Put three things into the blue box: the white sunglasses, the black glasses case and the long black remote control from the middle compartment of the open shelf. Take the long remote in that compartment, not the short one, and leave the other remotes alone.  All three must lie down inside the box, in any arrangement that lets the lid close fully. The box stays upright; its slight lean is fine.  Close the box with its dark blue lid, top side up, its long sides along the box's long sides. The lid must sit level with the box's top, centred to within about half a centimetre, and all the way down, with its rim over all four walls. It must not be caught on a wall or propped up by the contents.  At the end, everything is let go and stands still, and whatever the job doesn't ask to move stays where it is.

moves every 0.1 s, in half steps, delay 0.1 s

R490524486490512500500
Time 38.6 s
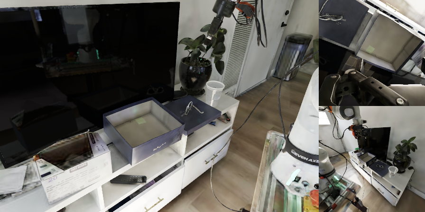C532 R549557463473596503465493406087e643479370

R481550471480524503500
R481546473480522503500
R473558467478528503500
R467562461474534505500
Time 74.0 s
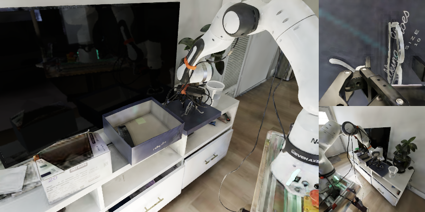C532 R551670518500600500410500544065e579524438

R494514512
R494516510
R494516510
R494516510498500500460
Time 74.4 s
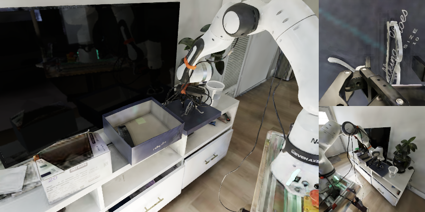C532 R551669518500600500410500544065e579524438

R496516510498500500460
R496516508498500500460
R496516508498500500460
R496518508498500500460
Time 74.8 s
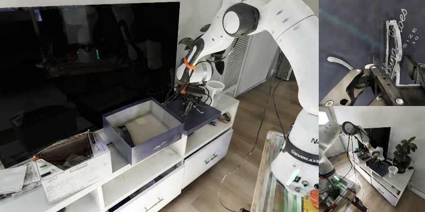C532 R551669519499600500410499544033e579524438

R496518506498500500467
R496518506498500498477
R496516506498498498484
R496516506498498498484
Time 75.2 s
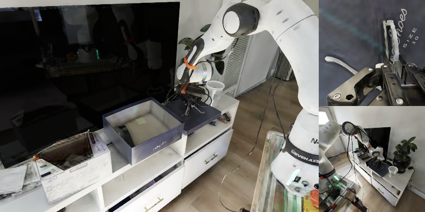C532 R551669519499600500410499544016e579524438

R496516506498498498484
R496516506
R496516506
R496516506
R498516504
R500472504
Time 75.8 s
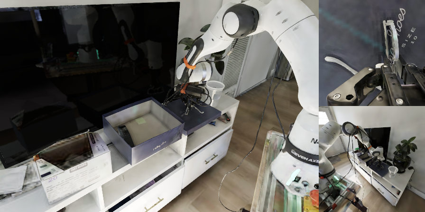C532 R550669519499600499410500543016e579524438

R500428502
R502386500
R504352496
R508332488
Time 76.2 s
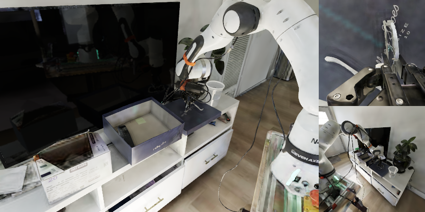C532 R549660522499600500410499543016e579520436

R513328478
R519374471
R523424467
R525466469
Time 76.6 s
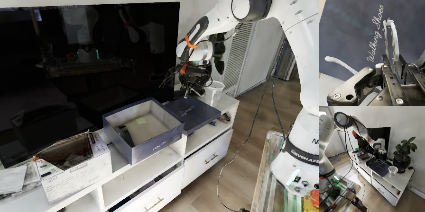C532 R547640523497600500410497543016e581510431

R525490473500500494490
R523494477500500494490
R521490481502500494490
R517486485
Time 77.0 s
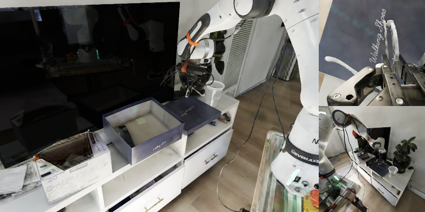C532 R548641521498600499410498543016e582508430

R518486487
R518484489
R518484489
R518484489
R518484489
R518484489
R514484490
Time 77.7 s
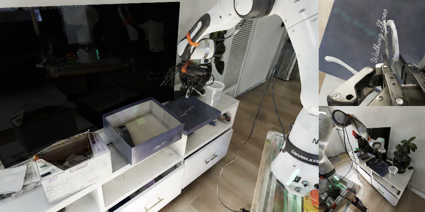C532 R549640521499600499409500543016e582508429

R510488492
R504492494
hold
hold
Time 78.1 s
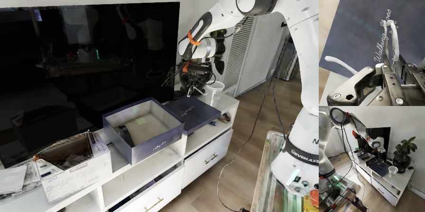C532 R550638519500600499410500543016e583506428

R500504504
R500504504
R500504504
R500502504
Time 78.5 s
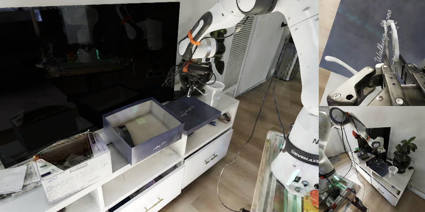C532 R551639519500600500410500543016e583505427

R500502504
R498502504
R498502504
R498502504
R484480489500506500490
R469456471502510502490
R452458450502512502490
R442468432502514504490
R439484422500516504490
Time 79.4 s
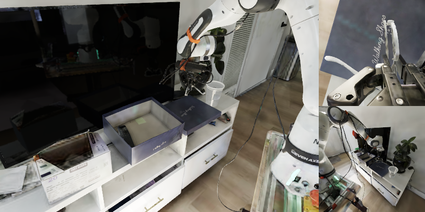C532 R544634514499600501412499548016e582502424

R460496443500514502490
R462500445502514502490
R460500447502516502490
R450500438502518504490
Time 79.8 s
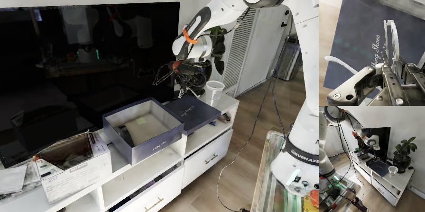C532 R537633505498600501416498554016e580499418

R460498453502514504490
R456496450502514504490
R454496448502516504490
R446496438502518504490
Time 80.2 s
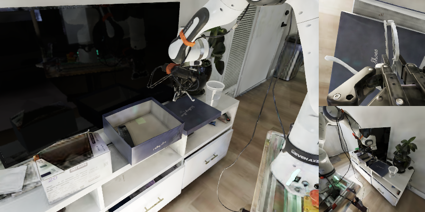C532 R530634496497600503420496560016e578497414

R458496453502514504490
R456496452502514504490
R454496450502516504490
R446496442502518504490
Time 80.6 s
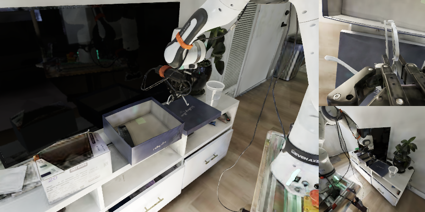C532 R522634487497600504424495565016e576496409

R458496455502514504490
R454498454502514504490
R454498452502516504490
R448498444502518504490
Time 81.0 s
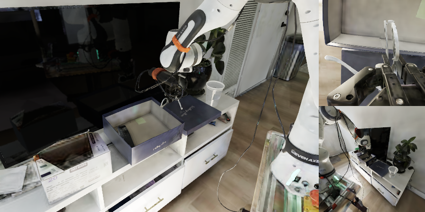C532 R515634479496600506429493570016e574495405

R440510440502518504490
R438522440502518504490
R452524458502514504490
R461548475502512502490
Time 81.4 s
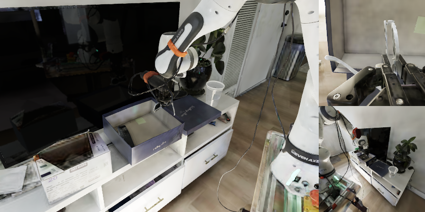C532 R506635468494600507435491575016e572495401

R466572489500512502490
R472568499500510502490
R472584507500506502490
R470592513
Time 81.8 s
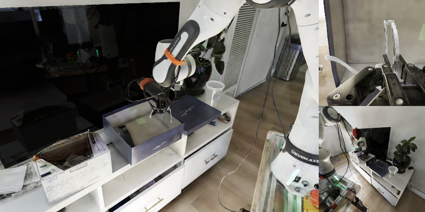C532 R505643465495600508437490577016e567499401

R469596517
R469606521
R469608523
R471604523
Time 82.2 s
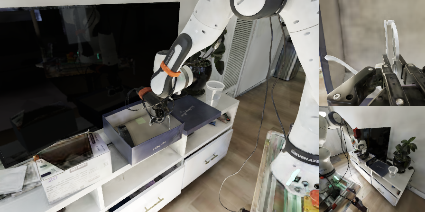C532 R504654465496599509438490578016e562506403

R471584521
R473574519496500504490
R473564517496500506490
R473558517496500506490
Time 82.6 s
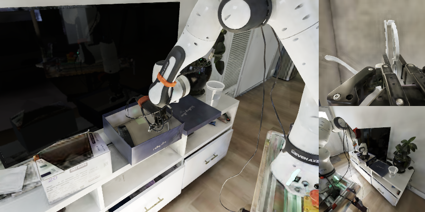C532 R503664467496599510439490578016e557513406

R475554515496500504490
R476544513
R478540511496500504490
R478538511496500506490
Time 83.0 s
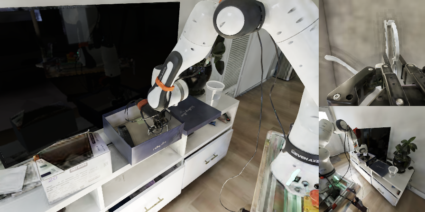C532 R503668467496599510439490578016e556517408

R480540511496500506490
R480542511496500504490
R482542511496500504490
R480536509496500504490
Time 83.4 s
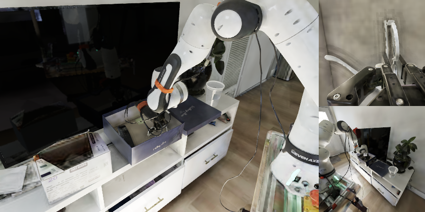C532 R502671468496599510439490578016e555519409

R482530509496500504490
R482526507496500504490
R482522507496500504490
R482522507496500504490
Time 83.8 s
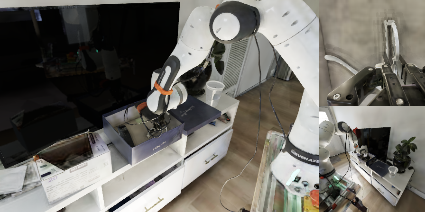C532 R502672468496599510438490578016e554520409

R484522507496500504490
R484522507496500504528
R484522507496500504528
R484522507496500504527
R484522507496500504519
